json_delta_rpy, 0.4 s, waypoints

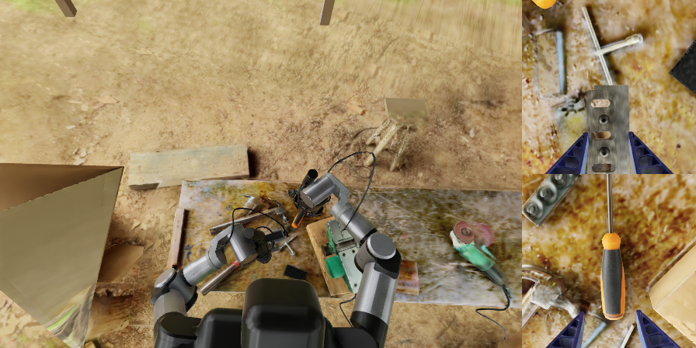R 488 -147 100, 13 5 -99, -48 -87 -11, 44. L 330 -8 78, 15 -39 -91, -93 -36 0, 35. Camera 73 20 1327, 43 1 -91, 4 -100 1

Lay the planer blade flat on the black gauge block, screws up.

{"right": {"position": {"x": 0.0, "y": 0.1, "z": -0.1}, "grip": 0.43}, "left": {"position": {"x": -47.7, "y": -57.6, "z": -2.5}, "rotation": {"roll": -0.3, "pitch": -0.2, "yaw": -27.4}, "grip": 0.00}}
